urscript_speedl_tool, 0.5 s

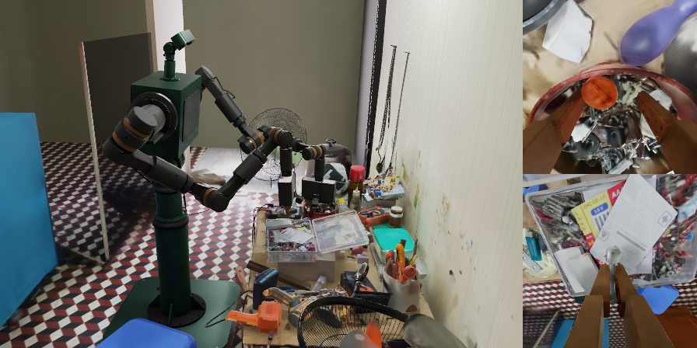R 94 742 1617, 5 100 -1, -15 0 -99, 4. L 242 898 1978, -1 100 -2, -93 0 38, 47. Camera 939, 0 34 94, 100 0 0

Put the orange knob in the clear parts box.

speedl(in_tool([0.064, 0.209, 0.050, 0.00, 0.01, -0.32]), a=5) # right
rq_move(255) # right
speedl(in_tool([0.006, 0.005, 0.001, 0.00, 0.07, 0.00]), a=5) # left
rq_move(192) # left
